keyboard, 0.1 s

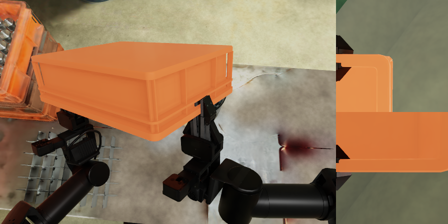R 70 464 150, -7 -65 76, 79 -50 -36, 11. L -291 618 249, -6 -65 76, 79 -50 -36, 12. Camera 960, 0 96 27, 100 0 0

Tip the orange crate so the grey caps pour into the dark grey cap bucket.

R> r2 w1 x11 L> r1 w1 x12
